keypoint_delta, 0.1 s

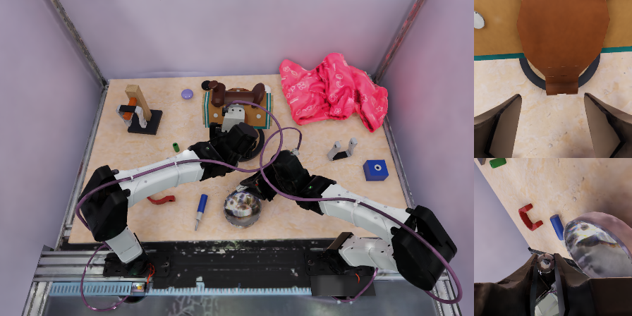R 6 828 370, -61 64 47, 44 76 -47, 20. L -38 786 496, 5 53 85, 100 3 -8, 70. Camera 951, -3 87 49, 100 3 0

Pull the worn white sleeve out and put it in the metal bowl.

R477518452526538485524516493 L430494490496486509505493504
